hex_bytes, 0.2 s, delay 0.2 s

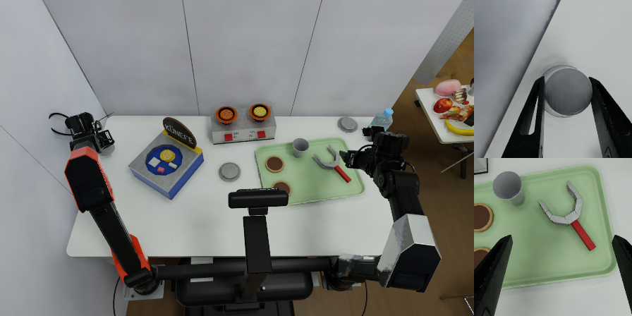R 377 727 474, -5 65 76, 100 7 0, 81. L -496 857 610, -27 73 63, 90 -5 44, 35. Camera 955, 1 85 53, 100 -1 0

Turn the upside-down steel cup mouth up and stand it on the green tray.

7CC7608358B27E18F122E7C88CF70E7657C7767C5E
